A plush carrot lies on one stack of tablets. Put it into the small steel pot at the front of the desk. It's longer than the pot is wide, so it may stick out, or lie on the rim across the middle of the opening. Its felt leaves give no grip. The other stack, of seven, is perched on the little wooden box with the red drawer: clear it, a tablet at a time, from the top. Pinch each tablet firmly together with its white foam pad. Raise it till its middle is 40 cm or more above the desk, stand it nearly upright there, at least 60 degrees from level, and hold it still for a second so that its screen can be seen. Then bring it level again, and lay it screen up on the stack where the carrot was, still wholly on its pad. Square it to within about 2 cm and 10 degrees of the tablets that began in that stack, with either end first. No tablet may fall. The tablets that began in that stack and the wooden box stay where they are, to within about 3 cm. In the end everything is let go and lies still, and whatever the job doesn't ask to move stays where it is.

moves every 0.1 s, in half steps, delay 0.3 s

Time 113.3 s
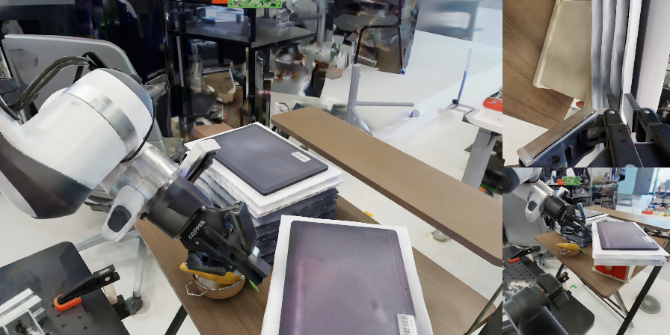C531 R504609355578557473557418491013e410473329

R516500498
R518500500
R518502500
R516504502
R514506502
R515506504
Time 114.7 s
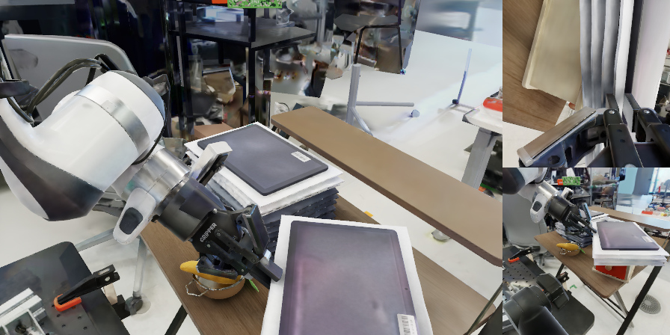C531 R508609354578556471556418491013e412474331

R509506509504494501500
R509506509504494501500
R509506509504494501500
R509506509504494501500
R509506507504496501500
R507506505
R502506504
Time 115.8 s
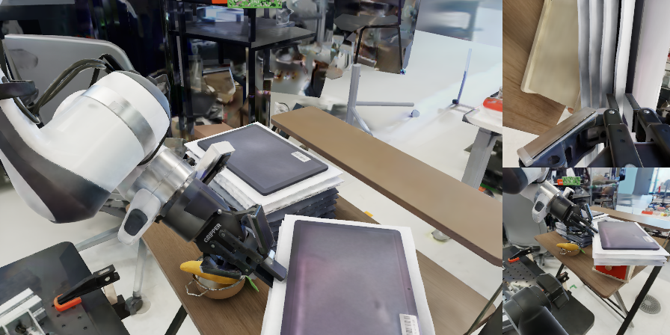C531 R509610354578557473557418491013e412474331

R500504502
R500504502500500500486
R500502502500500500486
R500498500500500500489
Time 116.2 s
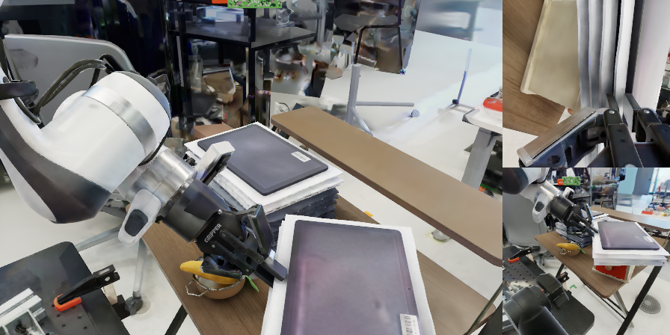C531 R509610354578557473557418491013e412474331

R500494500500500500493
R488490498497500488493
R475484497495502476493
R457482493491506461493
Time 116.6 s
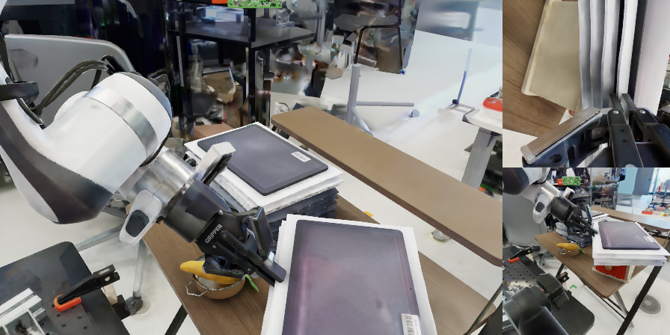C531 R510610355578557473557418491007e412475332

R438480492490508449493
R426484491487508443494
R422486488487510441494
R427488483487512445495
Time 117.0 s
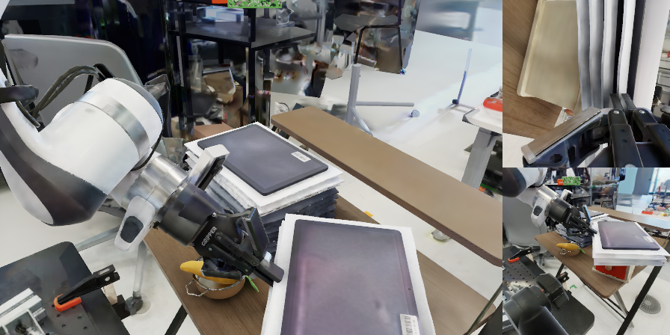C531 R507610354584546471546411491006e411477336

R431492479486514451495
R445494479489512463496
R457498479491512475496
R469498482494510485497
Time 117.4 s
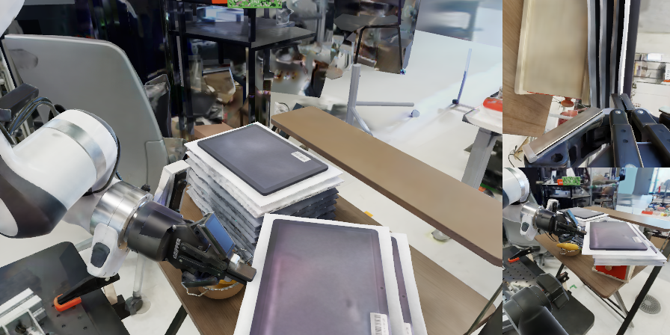C531 R498610355592522467521402495003e408482348

R475494481495508493497
R477492481498508496497
R477492481498508496497
R477492481498508496497
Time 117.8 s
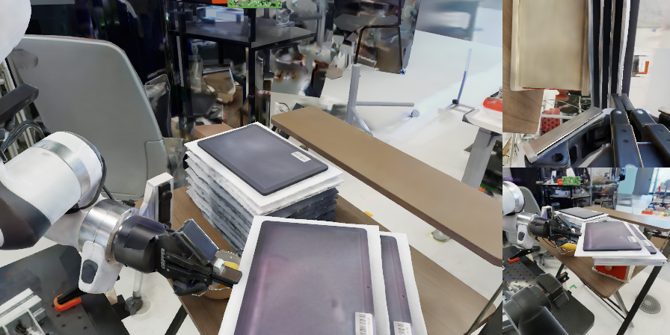C531 R495611354593512465512401497003e406487356

R477492481498508496497
R480492482498508498497
R484494484496504499497
R488494487
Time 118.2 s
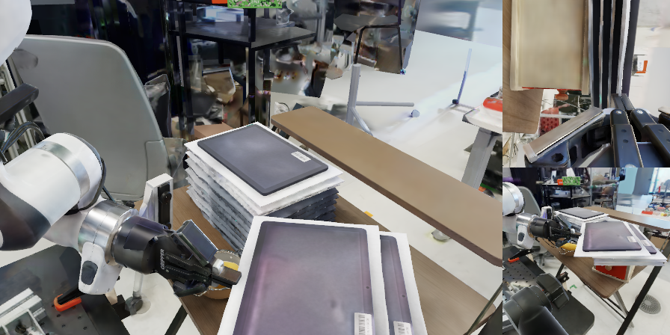C531 R495610354593512464511401496003e406488357

R493494491
R497496494
R499496496
R500496498
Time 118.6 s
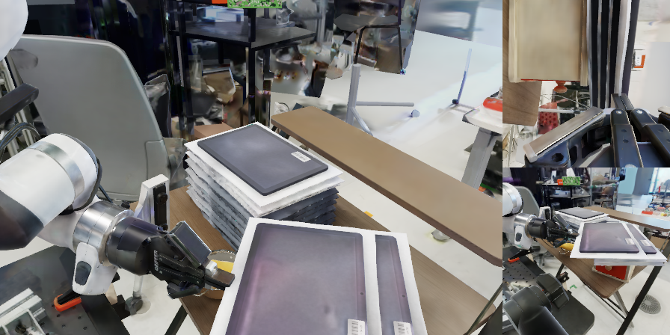C531 R493610353592510462510401497003e406488357

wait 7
R502498502
R502498502
R502498504
R506496501502500500540
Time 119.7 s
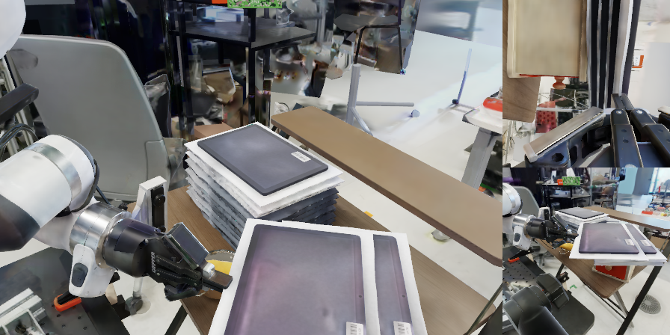C531 R492610352592510462510401498003e405488357

R508494501502500500540
R514496500502498500538
R520498499502496500529
R534502500502490500520
R548506500502482500510
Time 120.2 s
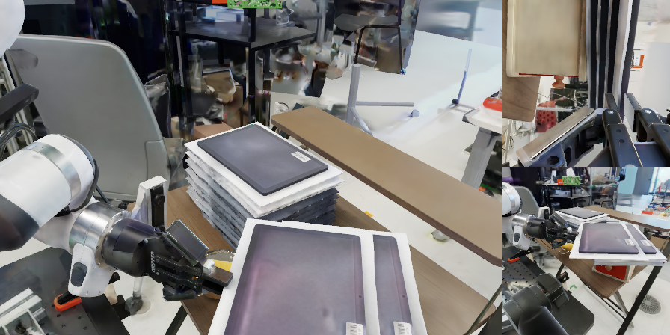C531 R492609351592510462510401498024e405487356

R555506501502482502500
R554510499504484501500
R540508501506488501500
R529506506506490501500
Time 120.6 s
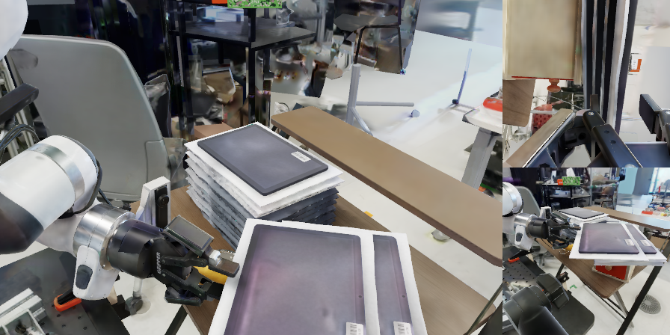C531 R497609350593509466510400501044e407487356

R517506510506492501500
R512506513506494501500
R510506513506494501500
R510506513506494499500
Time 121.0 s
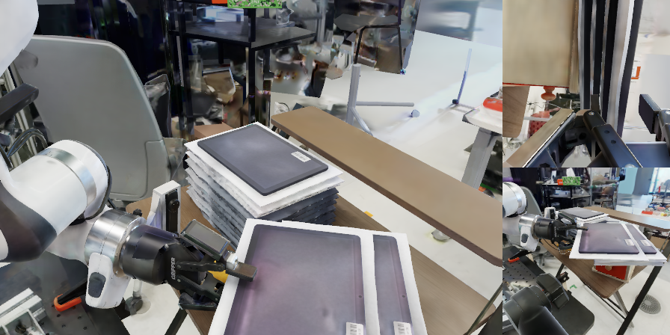C531 R501608349594509468510401501044e409487355

R509504511506494499493
R509504511506494499493
R509502509506494499485
R507500505504496499489
R504498501502498500482
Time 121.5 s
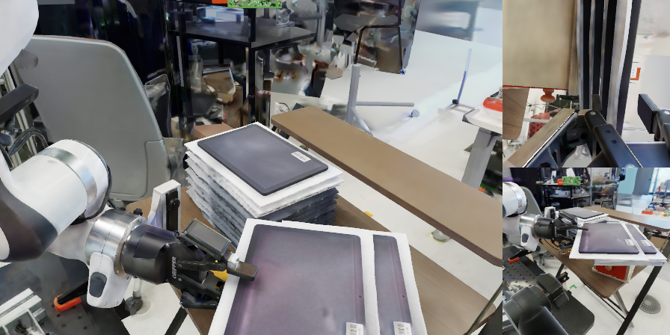C531 R501608350595509469510400500036e409487355

R502498502502500500490
R500498502502500500476
R502494502502500498484
R502490500499500496484
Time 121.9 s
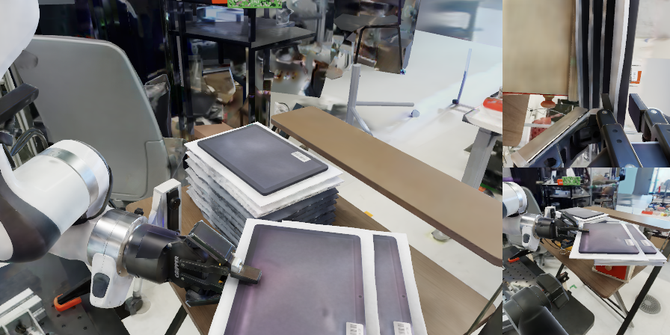C531 R502609350595510470510401499016e409487355

R502490500499500494485
R500482500497498488490
R500476500496498482490
R501450510494496470490
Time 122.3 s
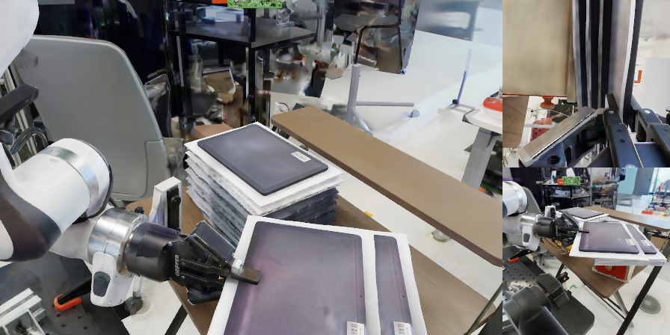C531 R502607351595509470509400498013e409487354

R503426520493494461490
R503388540491490447490
R501356558490486437490
R491332576491482431490
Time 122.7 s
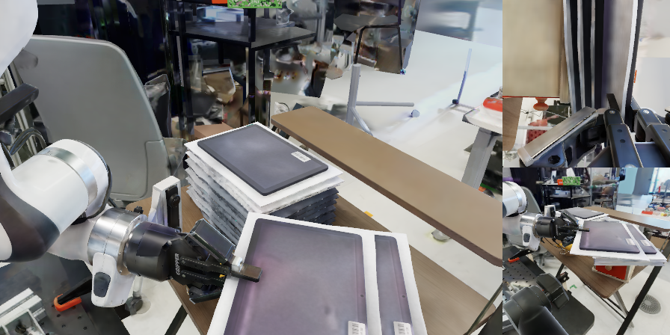C531 R502604351596503471503400499013e408487355

R485320587493480426490
R473316590497480426490
R463316589498478424490
R449322587498478424490
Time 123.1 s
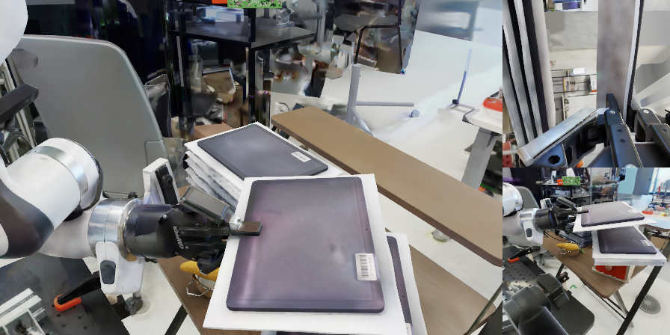C531 R502585359595476479476403502013e404487357

R438328582500478423490
R423340578502478423490
R413348576502478423490
R400358569504476423490
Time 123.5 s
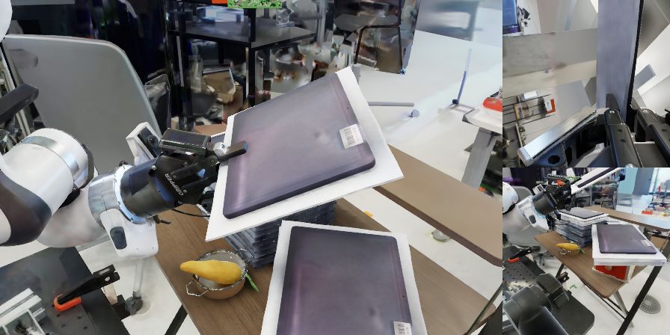C531 R497561370584448488447415497013e399488358

R389368564506476423490
R388386554507478427490
R391402546508480433490
R409428532507486445490
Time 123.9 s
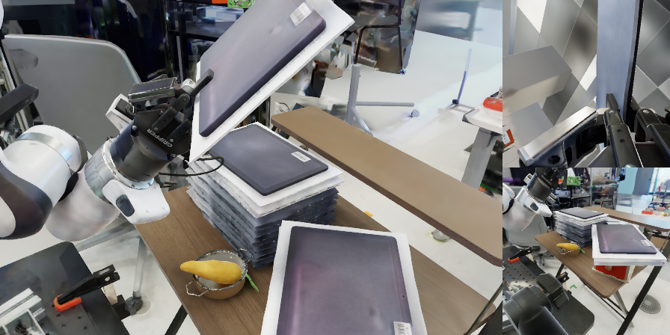C531 R485542378565424494424436488013e395489361

R424446522508490455490
R445466513506496467490
R459476509505500475490
R467482506504502481490
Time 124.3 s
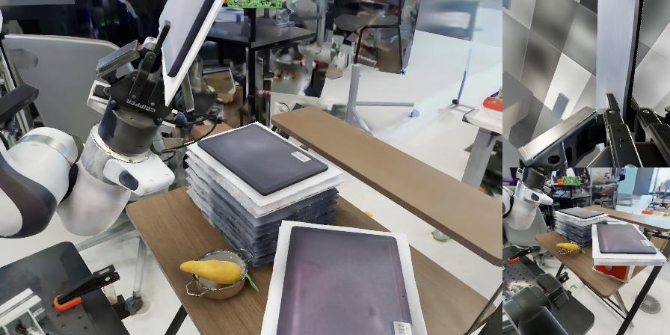C531 R474531383546411497413456478013e393492364

R469484506504502483490
R468484504506502483490
R468484504506502483490
R474488505504502485490
